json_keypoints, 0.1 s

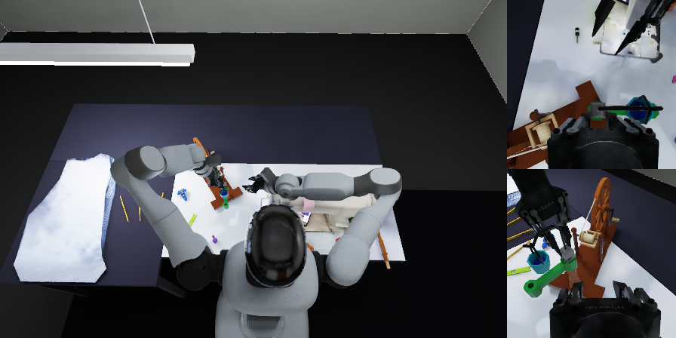R 451 90 212, 41 58 -70, 80 -59 -2, 48. L 451 206 188, 6 -31 -95, -99 -13 -2, 24. Camera -170 42 1427, 50 1 -87, 1 -100 0
{"right": {"points": [401.7, 20.4, 295.9, 424.0, 110.2, 212.3, 478.4, 70.0, 211.0]}, "left": {"points": [443.9, 243.7, 301.4, 429.7, 203.2, 187.2, 473.0, 209.0, 188.1]}}

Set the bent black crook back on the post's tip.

{"right": {"points": [401.9, 20.3, 295.8, 424.0, 110.1, 212.2, 478.6, 69.9, 210.9]}, "left": {"points": [457.6, 245.0, 301.3, 444.3, 208.1, 187.5, 464.1, 205.2, 187.9]}}
